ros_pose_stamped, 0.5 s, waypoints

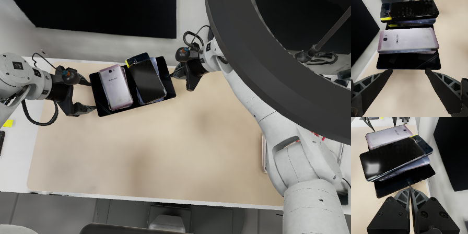R 492 38 57, 0 61 -79, 100 -1 -1, 0. L 394 277 64, 22 -46 -86, -90 -43 0, 82. Camera 127 -13 836, 28 3 -96, 12 -99 0
right_pose: {position: {x: 0.4921, y: 0.0383, z: 0.0565}, orientation: {x: -0.673, y: -0.665, z: -0.227, w: 0.230}}
right_gripper: {position: 0.0001}
left_pose: {position: {x: 0.3937, y: 0.2770, z: 0.0642}, orientation: {x: 0.814, y: -0.517, z: 0.225, w: 0.141}}
left_gripper: {position: 0.0822}

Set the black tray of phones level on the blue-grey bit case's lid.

right_pose: {position: {x: 0.4841, y: 0.0595, z: 0.0610}, orientation: {x: -0.656, y: -0.672, z: -0.236, w: 0.250}}
right_gripper: {position: 0.0022}
left_pose: {position: {x: 0.3993, y: 0.2617, z: 0.0676}, orientation: {x: 0.800, y: -0.524, z: 0.246, w: 0.157}}
